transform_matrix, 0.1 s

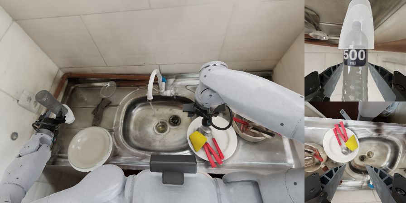R 273 -101 245, 5 6 -100, -2 100 6, 49. L 367 595 147, 96 10 -27, -11 99 -3, 60. Camera 1 -2 882, 47 12 -88, 4 -99 -11
right matrix: -0.998 -0.016 0.054 0.273 -0.013 0.998 0.058 -0.101 -0.055 0.057 -0.997 0.245; gripper: 0.049
left matrix: -0.269 -0.114 0.956 0.367 -0.063 0.993 0.101 0.595 -0.961 -0.033 -0.275 0.147; gripper: 0.060

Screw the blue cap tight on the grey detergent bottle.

right matrix: -0.998 -0.016 0.053 0.273 -0.013 0.998 0.059 -0.101 -0.054 0.059 -0.997 0.245; gripper: 0.050
left matrix: -0.271 -0.117 0.955 0.366 -0.062 0.993 0.104 0.596 -0.960 -0.031 -0.277 0.145; gripper: 0.020
